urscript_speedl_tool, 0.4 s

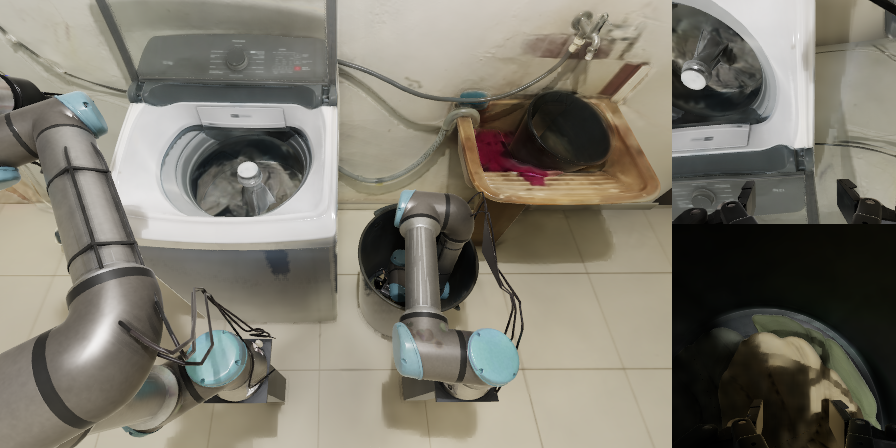R 244 1558 508, -7 98 -17, -86 2 51, 57. L -563 539 602, 7 71 70, -99 0 10, 69. Camera 1681, 1 87 49, 100 -1 0

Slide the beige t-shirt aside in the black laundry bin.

speedl(in_tool([0.000, 0.003, 0.009, 0.00, 0.00, 0.00]), a=5) # right
rq_move(127) # right
speedl(in_tool([0.000, 0.000, 0.000, 0.00, 0.00, 0.00]), a=5) # left
rq_move(52) # left
